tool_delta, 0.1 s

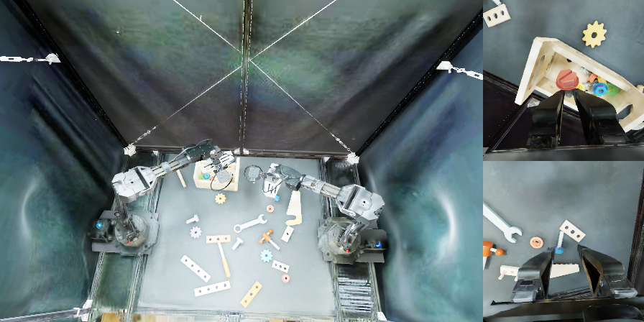R 152 1143 422, -9 99 7, 25 -5 97, 37. L -74 1123 498, 16 99 -2, -90 14 -42, 10. Camera 1246, 1 90 44, 100 -2 0

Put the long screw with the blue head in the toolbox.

R487496521502495499499 L489491503501501499490
